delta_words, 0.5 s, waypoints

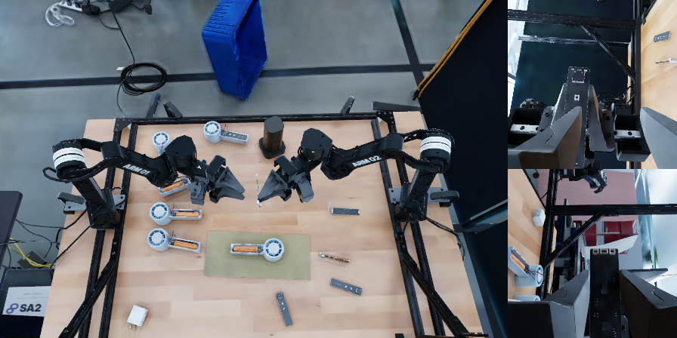R 17 818 303, -77 1 -64, -1 -100 0, 20. L -40 844 324, 88 3 -48, -7 100 -6, 40. Camera 1035, 0 91 42, 100 0 0

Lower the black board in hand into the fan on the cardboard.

R down 27 away 1 tipaway 0 close 14 L right 4 up 1 away 4 tipaway 3 cw 1 tipright 3
